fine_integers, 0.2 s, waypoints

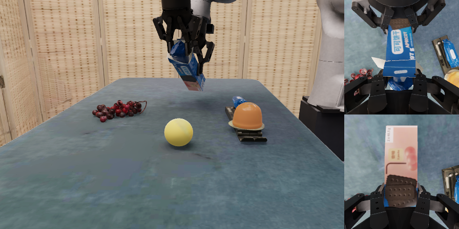R 460 -209 119, 8 23 -97, -96 28 -1, 47. L 489 -119 190, -6 -18 -98, -95 32 0, 37. Camera 447 668 241, 8 -95 -29, -100 -8 -1
46047,-20860,11905,-17594,23451,1997,4705,48907,-11892,18986,17401,-24210,1634,3707

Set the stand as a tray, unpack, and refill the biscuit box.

46109,-20873,12056,-17617,23454,1976,3018,48900,-12352,18688,17365,-24228,1674,2513
